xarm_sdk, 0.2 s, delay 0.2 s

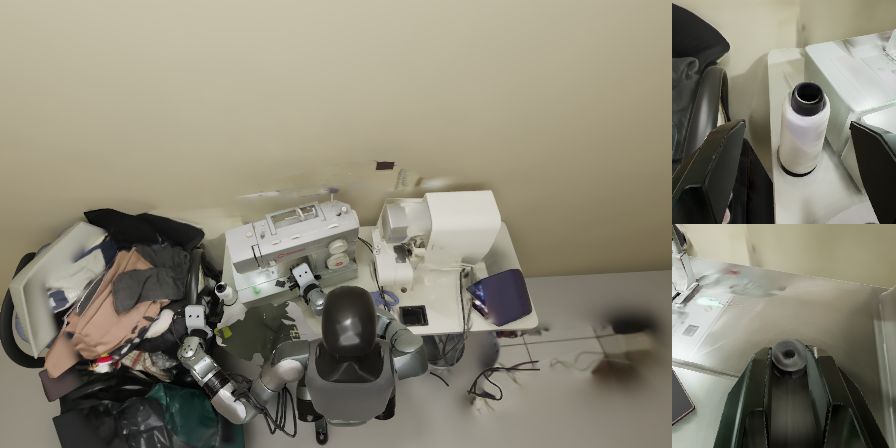R 302 174 102, 77 54 -34, 57 -82 0, 18. L 172 411 139, 94 -4 -33, -3 -100 2, 60. Camera -132 46 1182, 49 0 -87, 3 -100 2
right.set_servo_cartesian([301.9, 173.7, 102.1, 179.6, -70.2, 35.3])
right.set_gripper_position(188)
left.set_servo_cartesian([172.0, 411.5, 138.8, 177.3, -70.6, 0.7])
left.set_gripper_position(621)

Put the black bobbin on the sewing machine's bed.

right.set_servo_cartesian([300.4, 175.9, 102.1, 178.7, -70.3, 36.5])
right.set_gripper_position(61)
left.set_servo_cartesian([172.1, 411.3, 138.8, 177.2, -70.5, 0.7])
left.set_gripper_position(631)
